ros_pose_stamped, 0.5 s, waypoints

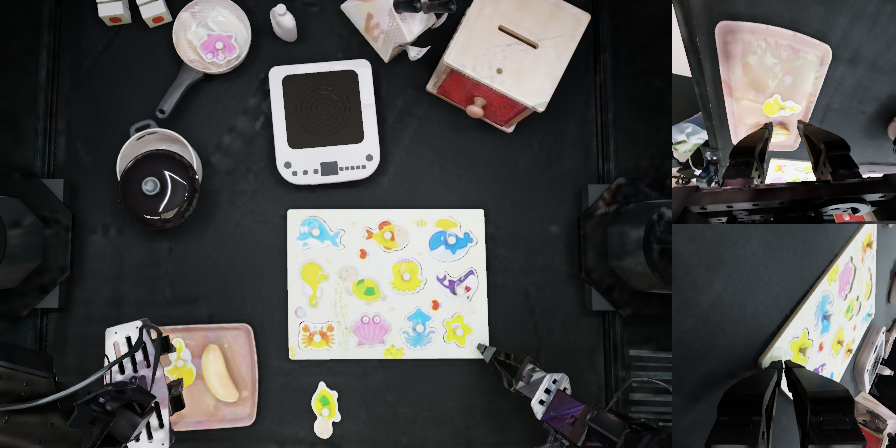R -153 -228 24, 39 63 -67, 36 57 74, 0. L -168 214 56, -1 -1 -100, 97 25 -1, 34. Camera -12 3 677, 7 -2 -100, 1 -100 2
right_pose: {position: {x: -0.1528, y: -0.2285, z: 0.0237}, orientation: {x: 0.253, y: 0.879, z: 0.389, w: 0.108}}
right_gripper: {position: 0.0000}
left_pose: {position: {x: -0.1677, y: 0.2140, z: 0.0556}, orientation: {x: 0.612, y: 0.791, z: -0.007, w: 0.002}}
left_gripper: {position: 0.0336}

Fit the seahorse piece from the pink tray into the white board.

right_pose: {position: {x: -0.1480, y: -0.2333, z: 0.0172}, orientation: {x: 0.256, y: 0.883, z: 0.375, w: 0.115}}
left_pose: {position: {x: -0.1695, y: 0.2146, z: 0.0469}, orientation: {x: 0.616, y: 0.788, z: 0.000, w: 0.000}}
left_gripper: {position: 0.0335}
